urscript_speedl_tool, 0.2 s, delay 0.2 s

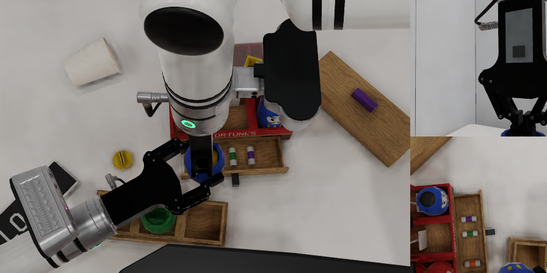R -2 557 189, 3 100 1, -1 1 -100, 5. L -4 579 187, 87 -1 50, 50 0 -87, 52. Camera 764, 0 93 36, 100 0 0

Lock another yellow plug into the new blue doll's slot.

speedl(in_tool([-0.002, 0.001, -0.003, 0.00, 0.01, -0.03]), a=5) # right
rq_move(255) # right
speedl(in_tool([-0.003, 0.000, 0.001, 0.00, 0.00, 0.00]), a=5) # left
rq_move(213) # left
